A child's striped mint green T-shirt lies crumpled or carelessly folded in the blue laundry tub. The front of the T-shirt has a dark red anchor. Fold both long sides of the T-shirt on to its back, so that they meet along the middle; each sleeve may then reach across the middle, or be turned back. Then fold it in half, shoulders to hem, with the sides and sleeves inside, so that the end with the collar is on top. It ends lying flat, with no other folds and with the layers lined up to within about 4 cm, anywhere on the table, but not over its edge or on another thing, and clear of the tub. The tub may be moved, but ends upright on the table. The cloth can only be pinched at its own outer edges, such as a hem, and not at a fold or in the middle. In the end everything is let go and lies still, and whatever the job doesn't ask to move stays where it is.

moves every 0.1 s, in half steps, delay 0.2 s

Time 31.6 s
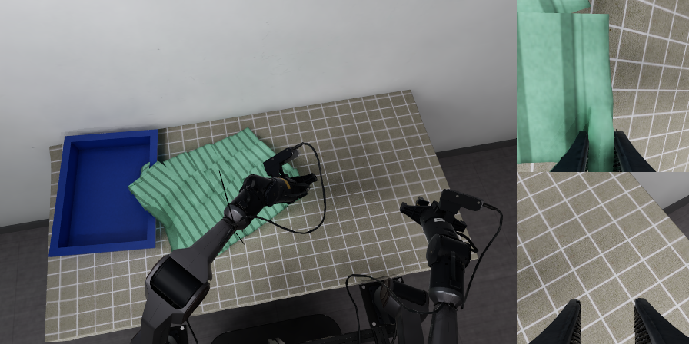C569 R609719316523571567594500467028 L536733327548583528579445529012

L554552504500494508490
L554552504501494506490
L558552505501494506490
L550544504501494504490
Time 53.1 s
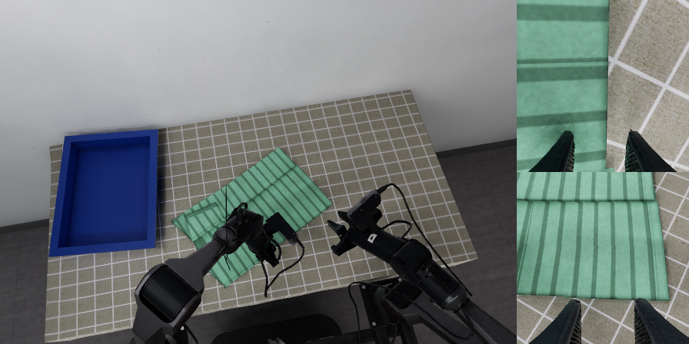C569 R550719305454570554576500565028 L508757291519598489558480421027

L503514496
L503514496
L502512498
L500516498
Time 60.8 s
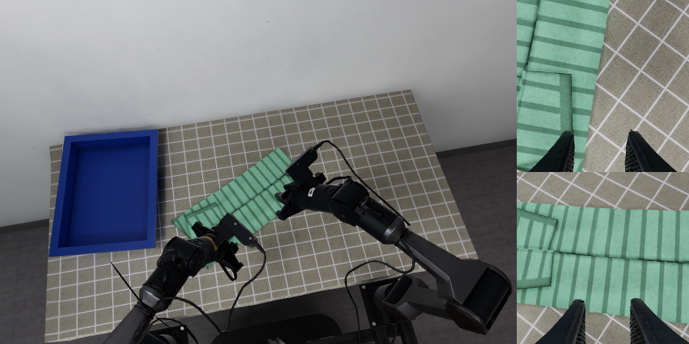C569 R514709319450580533569514571024 L485722289530590533573501431027

R438520502486496497500 L492488470521494486500
R431526501486494497500 L490490469521494484500
R416530502484494497500 L489490461524494480500
R439526498488494498500 L493490474520496483500
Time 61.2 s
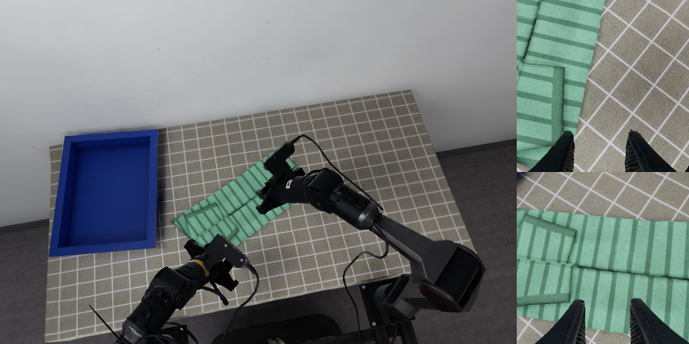C569 R503711321450583526567518572024 L484721281535583542575502434027

R440530495488496498500 L497490485517496487500
R434534491487494495500 L498492491514498489500
R420540491485492495500 L498492489512498488500
R441534491489494496500 L497492495512498492500
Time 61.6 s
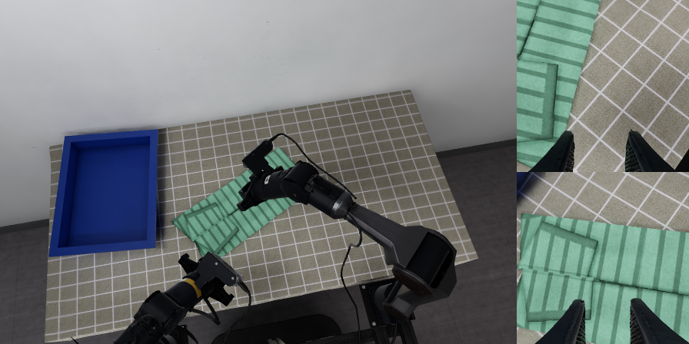C569 R492715322450585520565521573024 L482721277540578549576502435027

R443538487489496496500 L500492500509498494500
R440542484489496496500 L501492504507500495500
R428550482487494495500 L503492507507500497500
R446540483489494496500 L503492505507500497500
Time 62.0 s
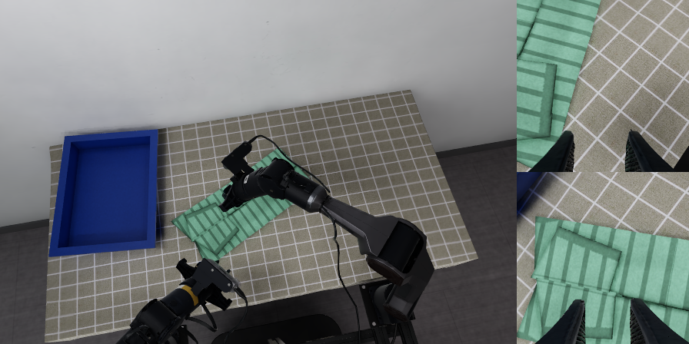C569 R482720321451586513563524574024 L482721275541576551577501436027

R449544480489494496500 L503492505507500497500
R445550477487494495500 L501494504
R436558473487494495500 L502496502
R452548474489496496500
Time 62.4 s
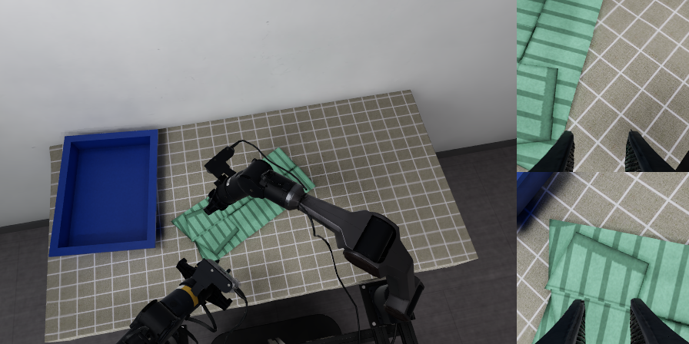C569 R472727319452588507561527574024 L482721276542574552577502436027

R457550471489496494500
R453554469489494496500
R446562465489494496500
R459550470491494496500
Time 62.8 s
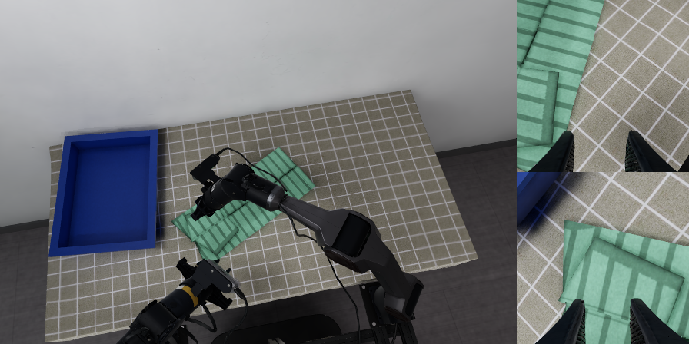C569 R464735316454589501560530575024 L482720276542574553577502436027

R467548471491496494500
R470544476493496495500
R472544478493498497500
R476542479494498497500
